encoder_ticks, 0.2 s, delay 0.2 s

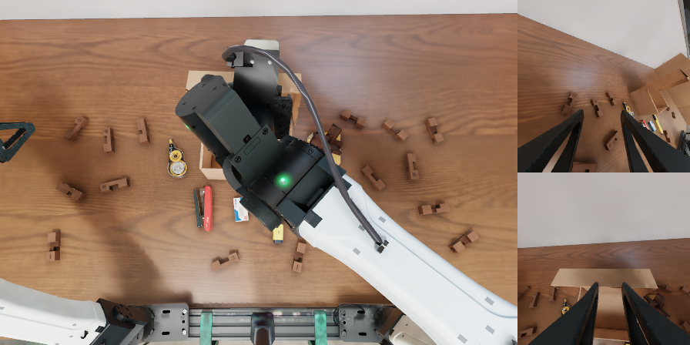R joints 48 98 86 -30 38 31, 389 15 285, 86 1 -51, -2 -100 -4, 32. L joints 48 126 99 -68 63 54, 376 466 158, 66 -60 -46, -30 -76 57, 51. Camera 145 4 705, 25 1 -97, 0 -100 -1
2595,3161,3027,1710,2485,2406,32,2590,3482,3176,1278,2761,2666,51

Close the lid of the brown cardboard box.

2575,3240,3108,1737,2496,2352,31,2680,3407,3057,1336,2714,2758,52
